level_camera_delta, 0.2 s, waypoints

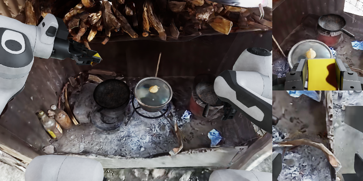R 395 647 422, 1 100 -3, -7 -3 -100, 85. L -159 391 499, 72 58 38, 46 0 -89, 34. Camera 1099, 0 76 64, 100 0 0

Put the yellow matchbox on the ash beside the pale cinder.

L525528494502509501501
